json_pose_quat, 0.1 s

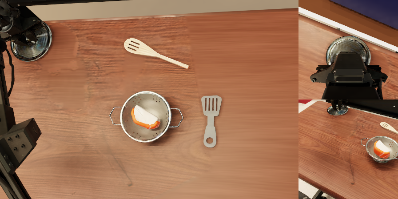R 463 175 18, 10 4 -99, 35 -94 0, 14. Camera 150 -249 724, 23 20 -95, 3 -98 -20
{"arm": {"position": [0.463, 0.175, 0.018], "rotation": [0.010, -0.983, -0.178, -0.052], "gripper": 0.014}}

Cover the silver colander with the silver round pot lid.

{"arm": {"position": [0.462, 0.175, 0.020], "rotation": [0.013, -0.983, -0.178, -0.051], "gripper": 0.003}}
